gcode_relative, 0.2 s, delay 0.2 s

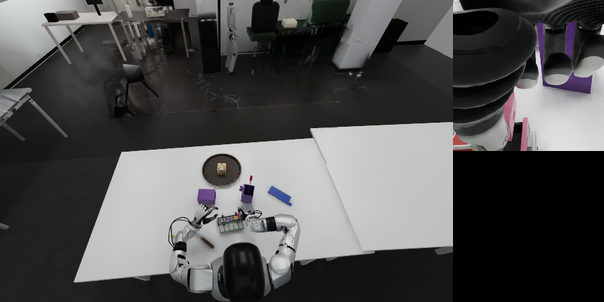R 298 -38 58, 0 27 -96, -100 -9 -2, 28, tips -7 -80 131, -8 -121 131, 4 -79 86, 19 -84 84, 33 -87 74. L 287 87 152, 23 -94 -26, 53 -10 84, 28, tips -12 76 135, -14 117 134, -1 79 85, 14 83 83, 28 83 77. Camera -73 42 1062, 64 -2 -77, -6 -100 -2

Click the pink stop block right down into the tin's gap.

T1 G91 G1 X0.0 Y0.0 Z0.0 A0.0 B0.0 C0.0 S0.0
T2 G91 G1 X0.0 Y0.0 Z0.0 A0.0 B0.0 C0.0 S32.7
